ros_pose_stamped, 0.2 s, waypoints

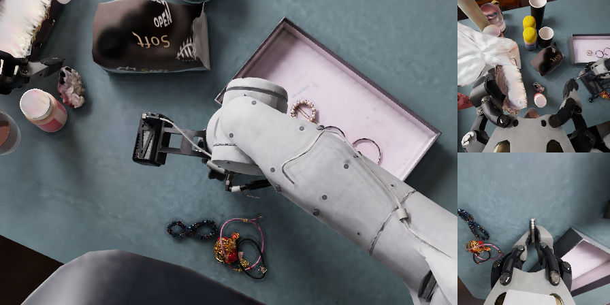R 333 80 14, -6 20 -98, 97 24 -1, 5. L 352 343 218, 79 -22 -57, -26 -97 2, 120. Camera 197 -3 1033, 14 6 -99, 40 -92 0
right_pose: {position: {x: 0.3330, y: 0.0802, z: 0.0141}, orientation: {x: -0.612, y: -0.783, z: -0.062, w: 0.085}}
right_gripper: {position: 0.0050}
left_pose: {position: {x: 0.3523, y: 0.3428, z: 0.2182}, orientation: {x: 0.880, y: -0.113, z: 0.457, w: 0.069}}
left_gripper: {position: 0.1202}

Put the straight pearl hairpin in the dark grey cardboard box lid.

right_pose: {position: {x: 0.3357, y: 0.0808, z: 0.0455}, orientation: {x: -0.619, y: -0.779, z: -0.064, w: 0.082}}
right_gripper: {position: 0.0000}
